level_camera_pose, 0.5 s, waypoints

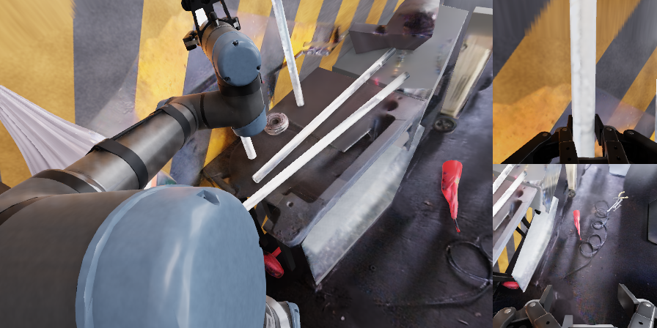R 430 340 102, 25 89 39, 87 -3 -49, 88. L -167 251 671, -33 15 93, 94 1 33, 31. Camera 736, -19 76 62, 97 24 0
R607585275525589539587497451088 L458563418467515593594501533031

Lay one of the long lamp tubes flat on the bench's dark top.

L464561420471516594596507529000
